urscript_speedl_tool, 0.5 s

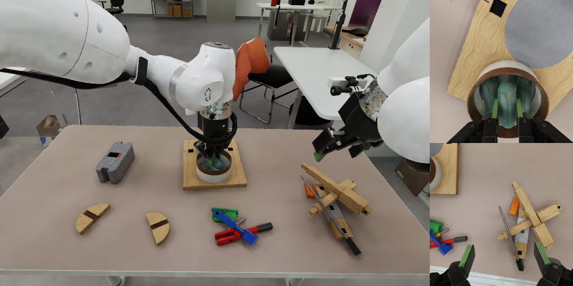R 289 351 419, -7 94 34, 98 1 18, 82. L 11 491 559, 0 100 -1, 81 0 59, 25. Camera 563, 2 61 79, 100 -3 0

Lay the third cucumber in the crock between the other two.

speedl(in_tool([0.000, 0.000, 0.000, 0.00, 0.00, 0.00]), a=5) # right
rq_move(0) # right
speedl(in_tool([0.000, 0.001, 0.026, 0.00, 0.00, 0.00]), a=5) # left
rq_move(255) # left
